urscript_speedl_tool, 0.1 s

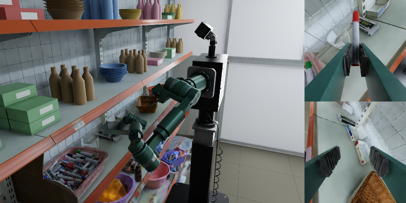R -22 630 1714, -78 48 -41, -63 -52 58, 56. L -240 643 1187, -43 65 62, 90 24 37, 13. Camera 779, 0 34 94, 100 0 0

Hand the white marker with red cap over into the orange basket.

speedl(in_tool([0.043, -0.031, 0.023, 0.13, -0.01, -0.13]), a=5) # right
rq_move(97) # right
speedl(in_tool([0.042, 0.045, 0.028, -0.07, 0.06, 0.15]), a=5) # left
rq_move(255) # left
